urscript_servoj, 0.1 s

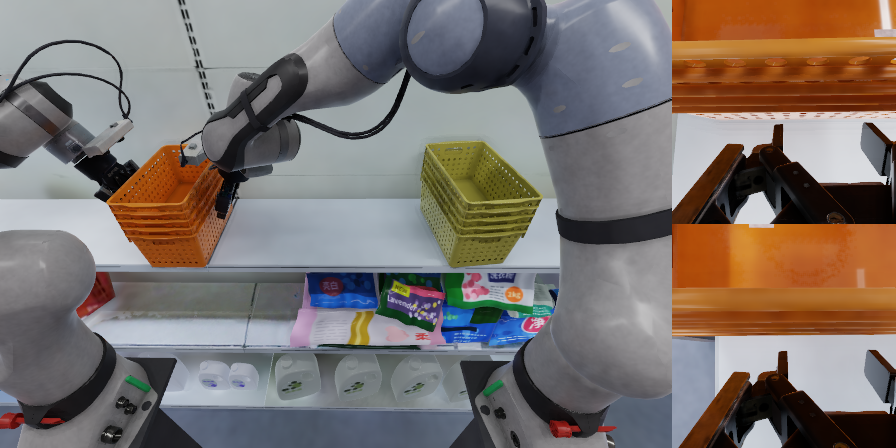R joints 37 39 19 -98 8 152 134, 421 252 111, -1 40 -91, 100 0 -1, 62. L joints 16 7 8 -137 -35 124 -42, 433 458 118, -2 -51 -86, -100 -1 3, 62. Camera -205 -51 628, 74 2 -67, 2 -100 -2
servoj([0.6429, 0.6724, 0.3261, -1.7037, 0.1361, 2.6538, 2.3393]) # right
rq_move(75) # right
servoj([0.2806, 0.1290, 0.1328, -2.3828, -0.6129, 2.1677, -0.7332]) # left
rq_move(77) # left

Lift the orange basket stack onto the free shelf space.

servoj([0.6999, 0.7451, 0.3020, -1.5918, 0.1168, 2.6514, 2.3817]) # right
rq_move(77) # right
servoj([0.2430, 0.1024, 0.0971, -2.4567, -0.6550, 2.2495, -0.7170]) # left
